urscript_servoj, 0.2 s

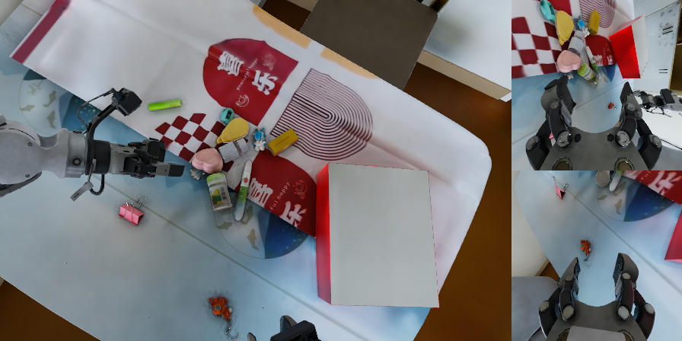R joints -69 -29 31 -124 -26 5 26, 274 -54 96, 30 72 -63, 68 -62 -38, 63. L joints 57 -23 -41 -93 -23 -10 -32, 450 256 149, 47 -67 -58, -13 -70 71, 83. Camera 395 42 754, 20 11 -97, 50 -87 0
servoj([-1.2093, -0.5010, 0.5483, -2.1560, -0.4468, 0.0941, 0.4473]) # right
rq_move(121) # right
servoj([0.9980, -0.3958, -0.7176, -1.6148, -0.4000, -0.1676, -0.5614]) # left
rq_move(80) # left

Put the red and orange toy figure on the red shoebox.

servoj([-1.1290, -0.6053, 0.4802, -2.1738, -0.5942, 0.1504, 0.6174]) # right
rq_move(124) # right
rq_move(77) # left
